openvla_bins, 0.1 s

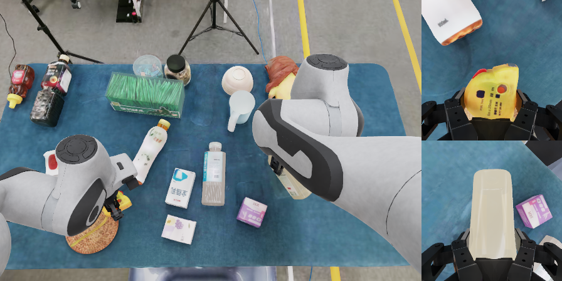R 205 62 728, 1 62 79, -75 52 -40, 59. L -282 179 762, -13 50 85, 57 74 -35, 64. Camera 846, 1 -37 -93

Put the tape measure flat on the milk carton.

128 128 128 128 128 128 57 128 128 128 128 128 129 72
